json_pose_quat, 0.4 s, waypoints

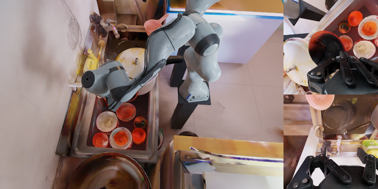R 369 -241 394, 40 6 -92, -3 100 5, 78. L 456 491 286, -26 -25 -93, 60 72 -36, 7. Camera 314 939 1211, 2 -46 -89, -100 -7 1
{"right": {"position": [0.369, -0.241, 0.394], "rotation": [0.202, -0.008, 0.979, 0.027], "gripper": 0.078}, "left": {"position": [0.456, 0.491, 0.286], "rotation": [0.081, -0.337, -0.923, 0.165], "gripper": 0.007}}

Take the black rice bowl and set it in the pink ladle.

{"right": {"position": [0.379, -0.184, 0.400], "rotation": [0.160, 0.003, 0.985, 0.062], "gripper": 0.072}, "left": {"position": [0.461, 0.440, 0.354], "rotation": [0.053, -0.261, -0.945, 0.188], "gripper": 0.000}}
